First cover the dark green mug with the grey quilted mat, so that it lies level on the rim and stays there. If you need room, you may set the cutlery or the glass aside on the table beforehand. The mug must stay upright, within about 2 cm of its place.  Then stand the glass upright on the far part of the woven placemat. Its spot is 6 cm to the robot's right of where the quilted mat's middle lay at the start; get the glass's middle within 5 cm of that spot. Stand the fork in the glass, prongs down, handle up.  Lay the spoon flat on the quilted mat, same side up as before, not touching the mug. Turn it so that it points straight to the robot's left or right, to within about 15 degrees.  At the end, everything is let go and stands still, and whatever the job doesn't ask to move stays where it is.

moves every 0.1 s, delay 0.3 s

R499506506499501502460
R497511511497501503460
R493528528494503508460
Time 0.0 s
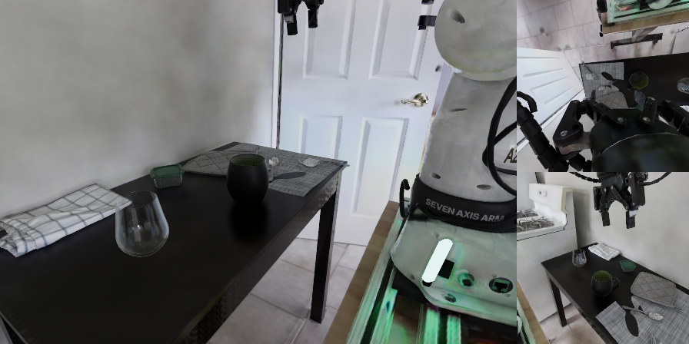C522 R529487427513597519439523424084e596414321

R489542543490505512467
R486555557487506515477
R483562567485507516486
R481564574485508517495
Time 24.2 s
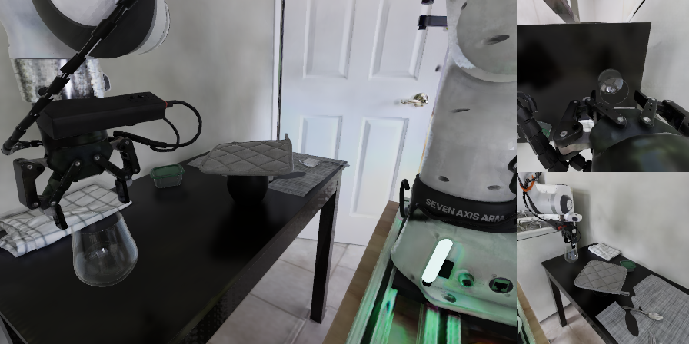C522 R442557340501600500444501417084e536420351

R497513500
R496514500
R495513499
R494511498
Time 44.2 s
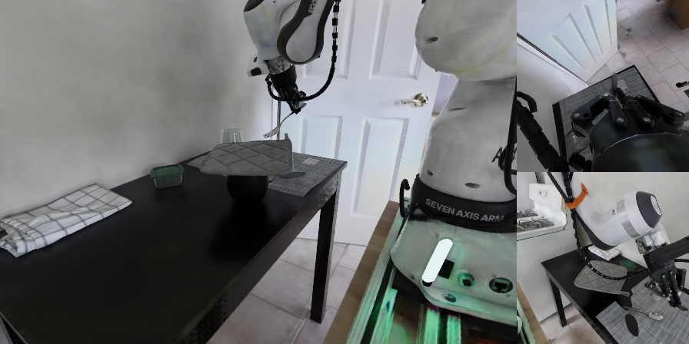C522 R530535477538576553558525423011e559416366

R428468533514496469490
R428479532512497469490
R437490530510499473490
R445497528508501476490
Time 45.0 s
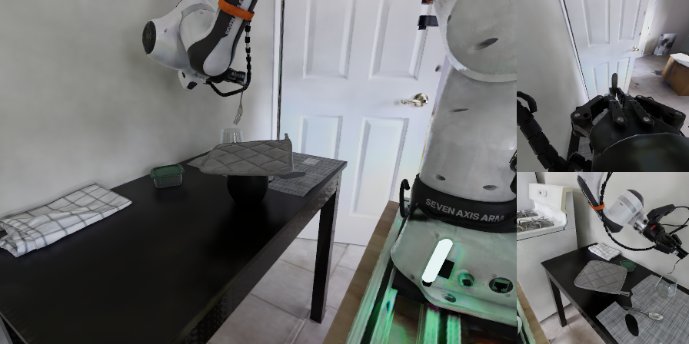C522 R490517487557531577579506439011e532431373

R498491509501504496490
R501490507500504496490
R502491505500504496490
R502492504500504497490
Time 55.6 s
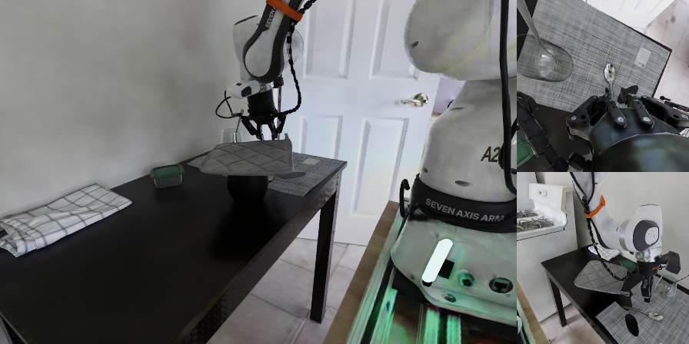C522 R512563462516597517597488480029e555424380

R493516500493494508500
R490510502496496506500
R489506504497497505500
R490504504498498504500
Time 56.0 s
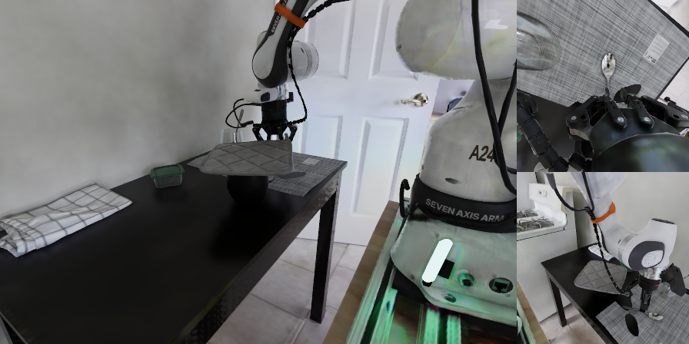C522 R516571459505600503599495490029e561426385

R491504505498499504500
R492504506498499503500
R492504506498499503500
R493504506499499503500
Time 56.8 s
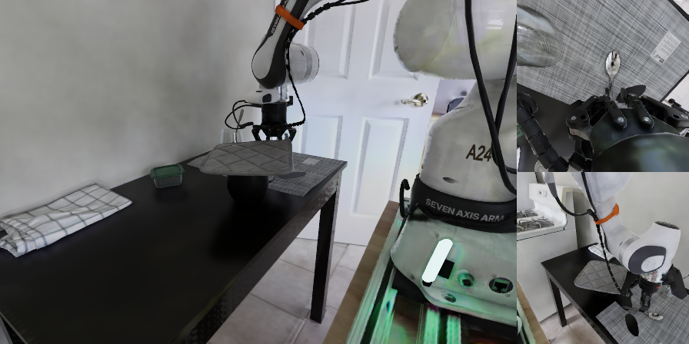C522 R514573459501600500600500492029e562428388

hold
hold
hold
hold
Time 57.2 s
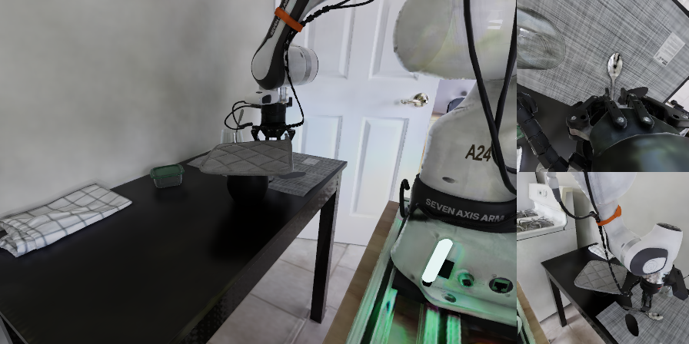C522 R513574459499600500600501492029e562429389

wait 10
R503506500500502499500
R504513500500504499500
R504518500500505499500
R503523500500505499500
R500524501500503500500
R499524502
R499519503
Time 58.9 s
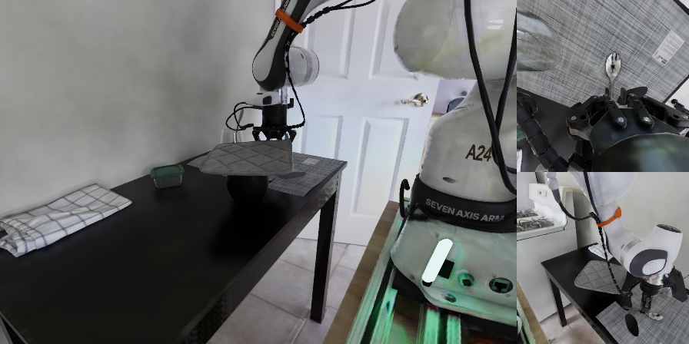C522 R515575459500600500599500490029e562429389

R499514504
R499510505
R498507505
R498506505
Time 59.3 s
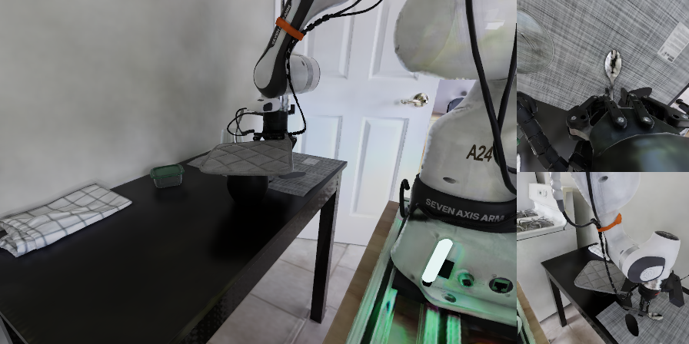C522 R515579458499600499599501488029e561431392

R498505504
R499503503500500499471
R500502502500500499471
R501500501500500500474
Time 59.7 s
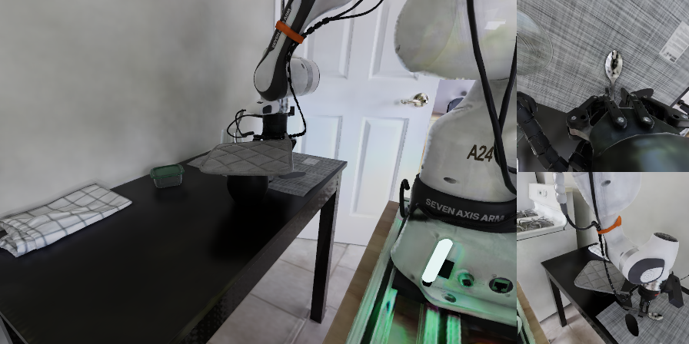C522 R515581459500600500599500488029e561432393

R501499500500500500483
R501499499500500500492
R501499499500500500492
R501499499500500500492
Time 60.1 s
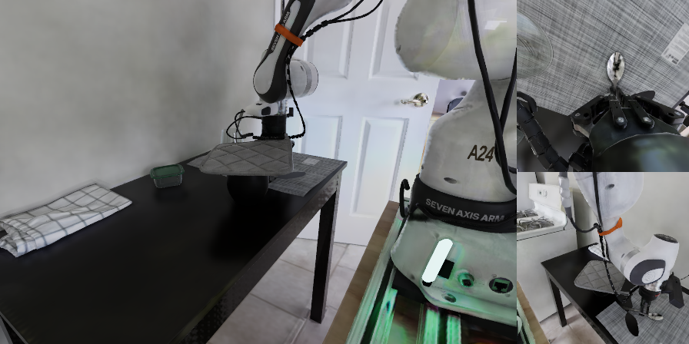C522 R514582460500600500599500488009e560433393

hold
hold
hold
hold
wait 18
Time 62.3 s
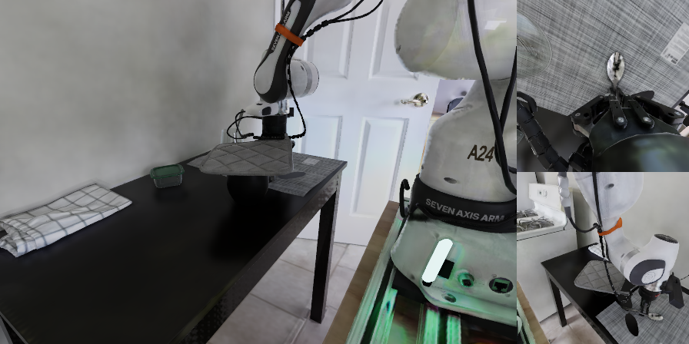C522 R515582460500600500599500488009e561433393

R499489500500501500492
R499479500500503500492
R499457499500506500492
R499438497499509500492
R500422494498511500492
R501412492497512499492
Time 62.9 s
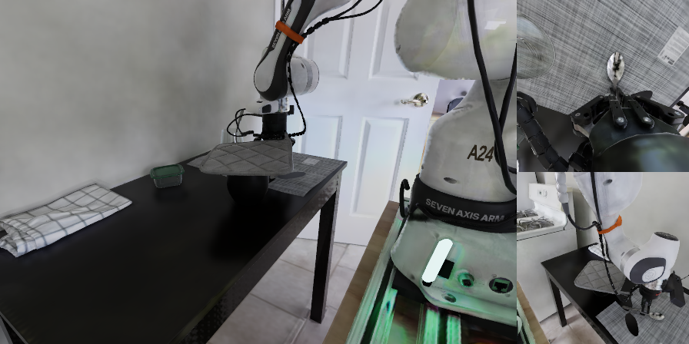C522 R515579461500600501599500487009e561431391

R500410486497513499492
R498412481497514500492
R489438459497515500492
R481463439497515500492
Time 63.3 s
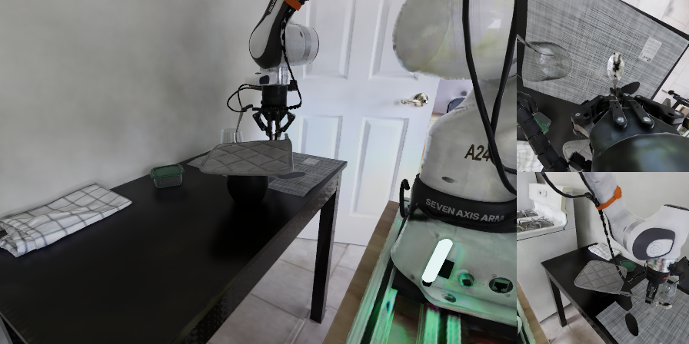C522 R514558462500600502597501477009e563422380

R475491421497514500492
R472507412497513500492
R473513414498513501492
R474513421500513501492
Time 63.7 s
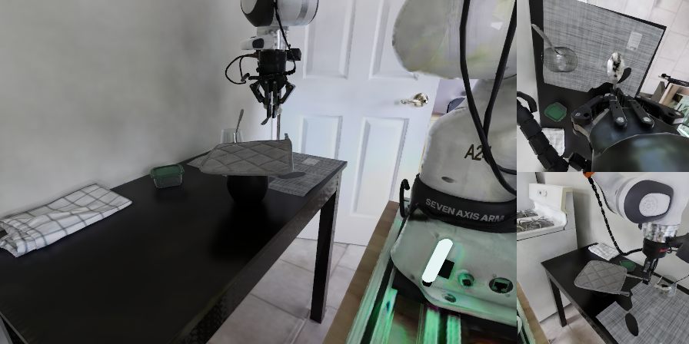C522 R511539453500600501593501464009e564414363

R478510433501512502492
R480508443501510502492
R483505456501508502492
R484503466501507502492
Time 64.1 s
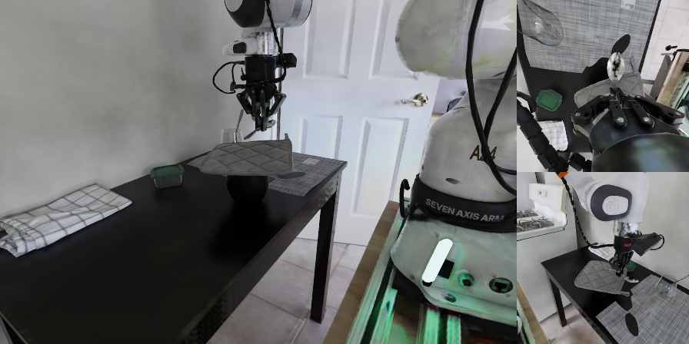C522 R504543427501600498588498453009e563411350

R486500477500506502492
R487499485500504503492
R489498492500503503492
R490497496500502503492
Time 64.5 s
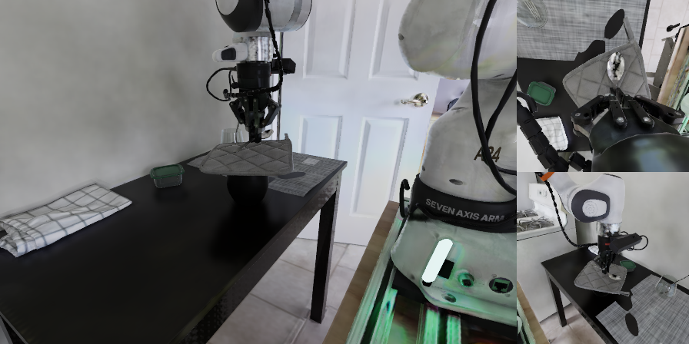C522 R500546413502600499585498447009e563411343

R490497497
R489497497
R489497497
R489497498
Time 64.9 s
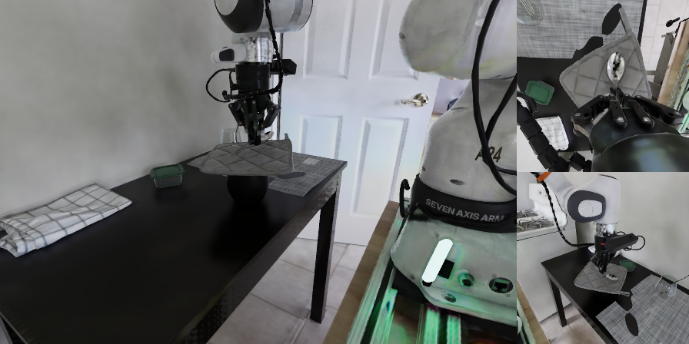C522 R500546411502600499583498445009e563410341

R491497498
R493498499
R496498500
R497499501
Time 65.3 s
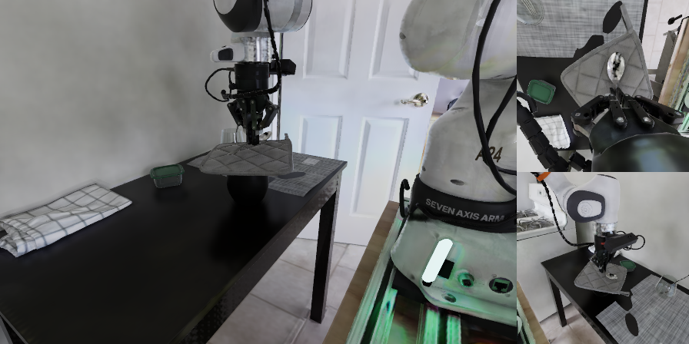C522 R499546410500600499583499444009e563410341

R498499501
R499499501
hold
hold
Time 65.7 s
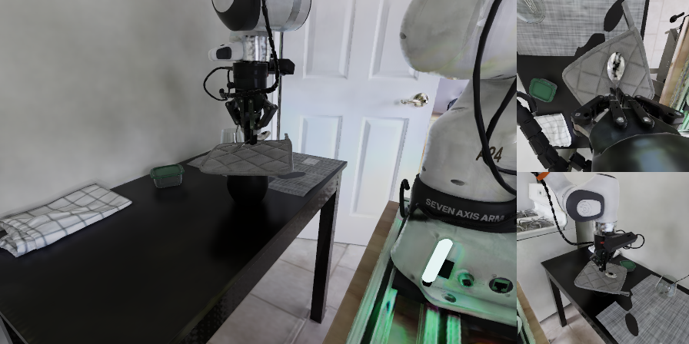C522 R498546410499600500583500444009e563410340

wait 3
R501505500
R501509500
R502513500
R503517501
R503519501
R504520502
R505517503
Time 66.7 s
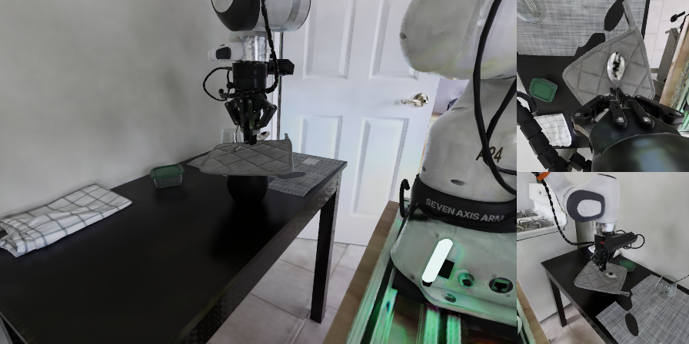C522 R497546410499600499583500444009e563410341

R505512503
R505509504
R505507504
R505506504
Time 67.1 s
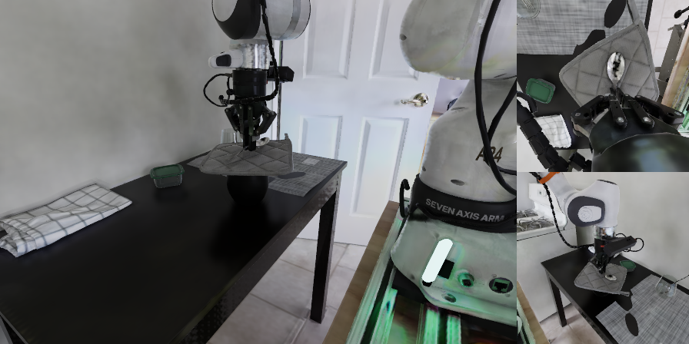C522 R497550409498600498583500443009e562411344

R505506504
R505506503
R503504502
R502502501
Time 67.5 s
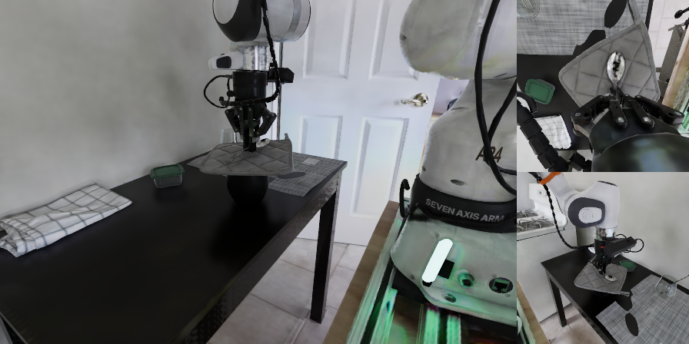C522 R497550410499600498583500444009e562411345

hold
hold
hold
R501500500500500500529
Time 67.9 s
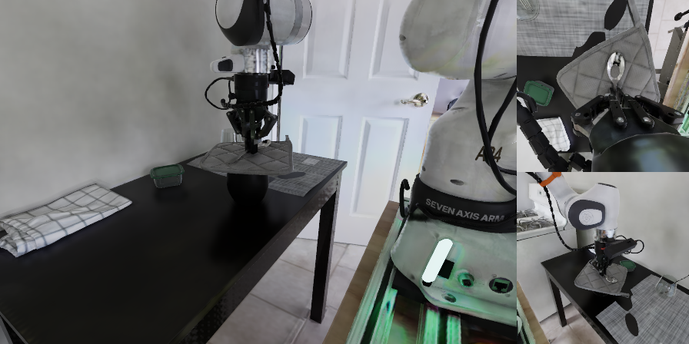C522 R498552410499600499583500444009e561411346

R501500500500500500529
R501500500500500500528
R500500500500500500519
R499499500500500500511
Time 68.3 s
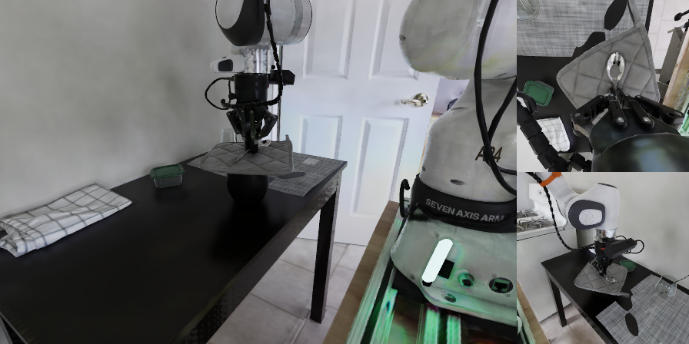C522 R498552410499600499583500444014e561411346

hold
hold
hold
hold
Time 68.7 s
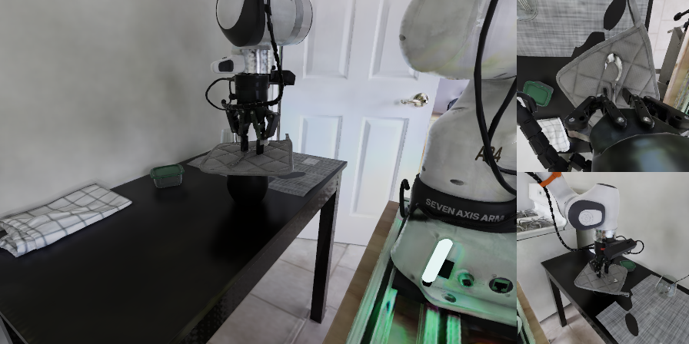C522 R499552410499600499583500444038e561411346

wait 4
R499487500
R499475500
R502457502
R505443502
R506440502
R507443500
R506457497
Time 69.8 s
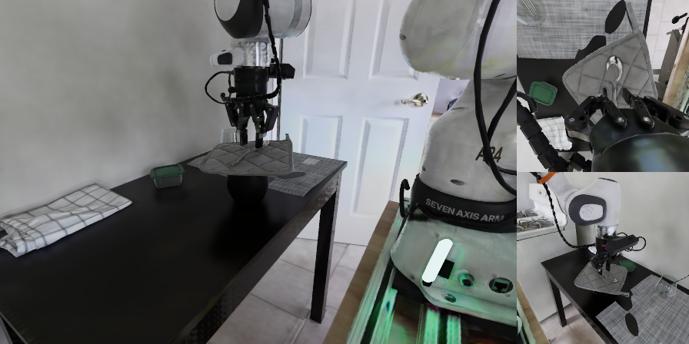C522 R498546412500600500582501443038e563411342

R505469494497498501500
R502482492496498501500
R501490491496498501500
R499495491496498501500
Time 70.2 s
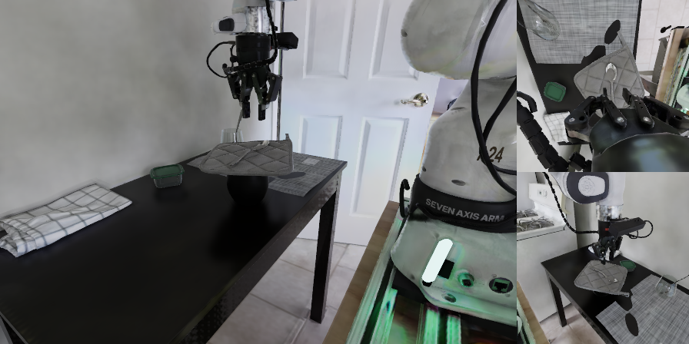C522 R500531416500600503582501443038e567410333

R499496491496499501500
R499496491496499501500
R499496491496499501500
R499496493497498501500
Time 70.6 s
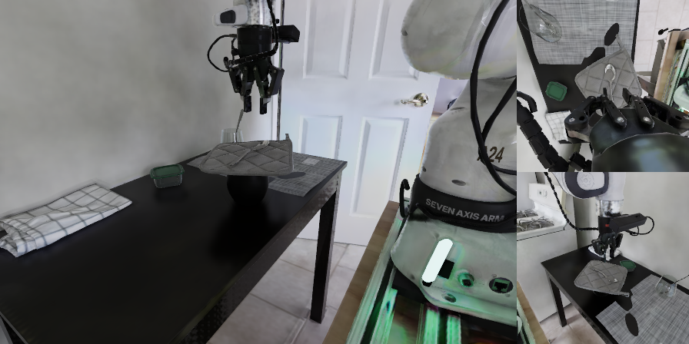C522 R501529416500600503582501443038e568410330

R500496495
R500498497
hold
hold
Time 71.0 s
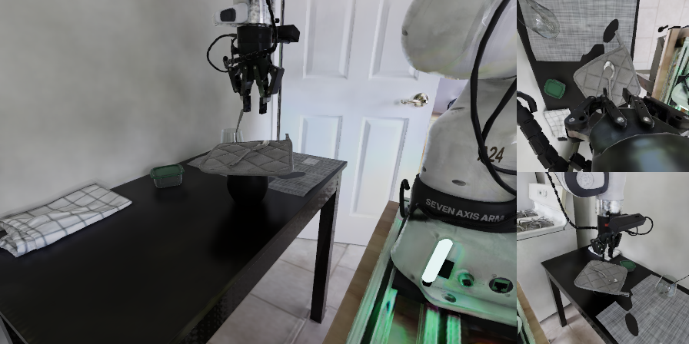C522 R500528414500600500583500444038e568410330

hold
hold
hold
hold
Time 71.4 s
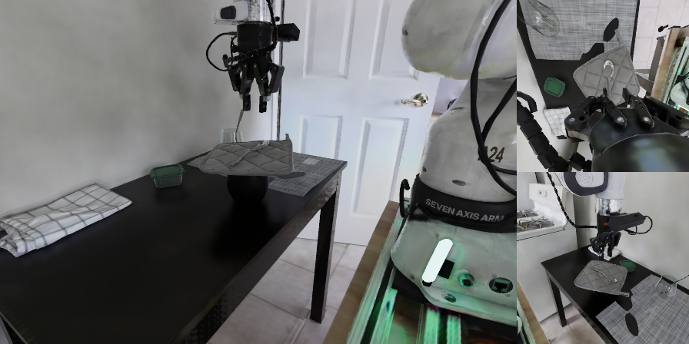C522 R500528413499600499583500444038e568410329

hold
hold
hold
hold
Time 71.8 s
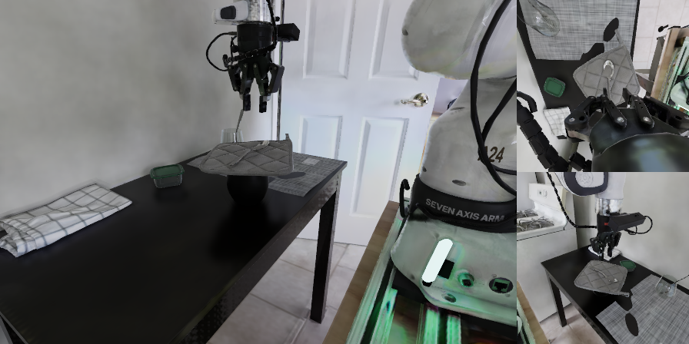C522 R500528413499600499583500444038e568410329

hold
hold
hold
hold
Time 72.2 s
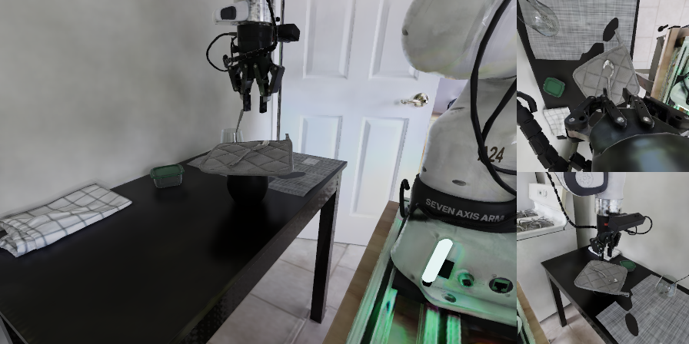C522 R500528413499600499583500444038e568410329

done
